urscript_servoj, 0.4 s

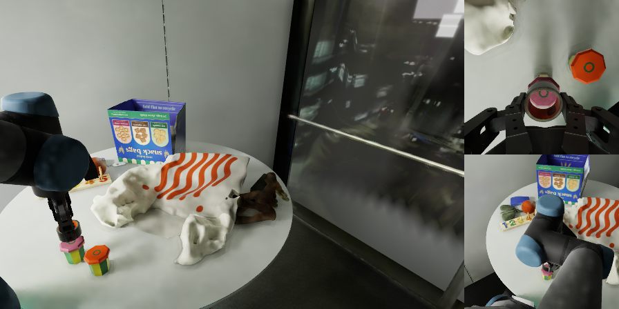R joints -174 -113 148 -125 -90 37, 242 163 97, 0 1 -100, -51 -86 -1, 43. Camera -43 -342 518, 84 33 -44, 38 -92 4
servoj([-3.0309, -1.9701, 2.5767, -2.1852, -1.5668, 0.6478])
rq_move(127)

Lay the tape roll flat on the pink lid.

servoj([-3.0261, -1.9224, 2.5978, -2.2423, -1.5699, 0.6534])
rq_move(29)
